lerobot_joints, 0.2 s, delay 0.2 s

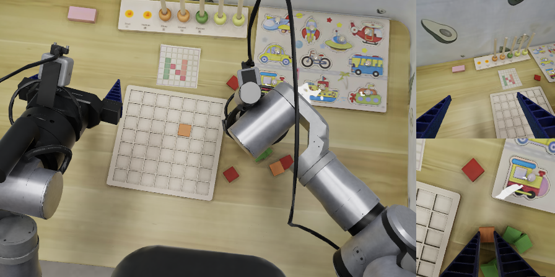R joints -50 -23 45 -75 -35 76 -57, 445 -88 13, 29 8 -95, 26 -96 0, 24. L joints -8 8 7 -138 14 82 93, 441 212 235, 82 -13 -56, -16 -99 0, 103. Camera 135 -28 1126, 24 2 -97, 10 -99 0
{"right_j1.pos": -49.6, "right_j2.pos": -23.0, "right_j3.pos": 45.1, "right_j4.pos": -75.1, "right_j5.pos": -35.3, "right_j6.pos": 75.6, "right_j7.pos": -56.8, "right_grip.pos": 23, "left_j1.pos": -8.0, "left_j2.pos": 8.1, "left_j3.pos": 6.5, "left_j4.pos": -138.4, "left_j5.pos": 14.1, "left_j6.pos": 82.3, "left_j7.pos": 93.1, "left_grip.pos": 100}

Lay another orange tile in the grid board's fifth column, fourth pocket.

{"right_j1.pos": -49.6, "right_j2.pos": -21.7, "right_j3.pos": 45.3, "right_j4.pos": -83.3, "right_j5.pos": -32.0, "right_j6.pos": 81.7, "right_j7.pos": -47.6, "right_grip.pos": 13, "left_j1.pos": -8.0, "left_j2.pos": 8.1, "left_j3.pos": 6.5, "left_j4.pos": -138.4, "left_j5.pos": 14.1, "left_j6.pos": 82.3, "left_j7.pos": 93.1, "left_grip.pos": 100}
